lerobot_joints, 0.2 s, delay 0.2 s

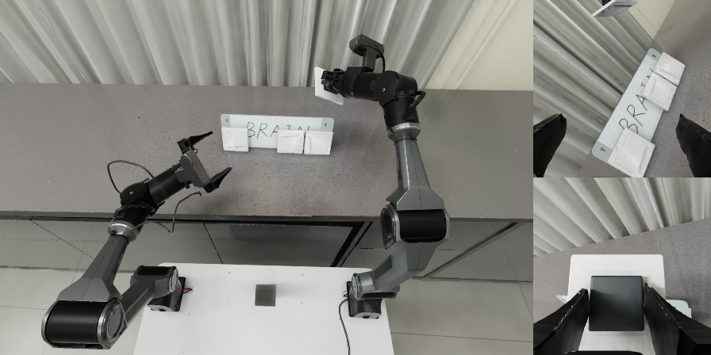R joints 6 90 -104 26 55 6, 437 -166 291, 74 40 -54, 13 -88 -46, 44. L joints 2 54 -32 80 -44 -24, 272 125 201, 72 -68 -13, -52 -42 -74, 97. Camera -176 -23 785, 54 3 -84, 3 -100 -1
{"right_j1.pos": 5.9, "right_j2.pos": 90.2, "right_j3.pos": -103.5, "right_j4.pos": 25.5, "right_j5.pos": 55.0, "right_j6.pos": 6.2, "right_grip.pos": 45, "left_j1.pos": 1.7, "left_j2.pos": 53.9, "left_j3.pos": -32.0, "left_j4.pos": 80.2, "left_j5.pos": -43.9, "left_j6.pos": -24.0, "left_grip.pos": 99}

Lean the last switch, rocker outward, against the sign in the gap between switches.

{"right_j1.pos": 16.1, "right_j2.pos": 93.5, "right_j3.pos": -89.9, "right_j4.pos": 45.7, "right_j5.pos": 54.8, "right_j6.pos": 26.5, "right_grip.pos": 0, "left_j1.pos": -8.1, "left_j2.pos": 59.6, "left_j3.pos": -32.8, "left_j4.pos": 77.1, "left_j5.pos": -40.8, "left_j6.pos": -20.4, "left_grip.pos": 100}
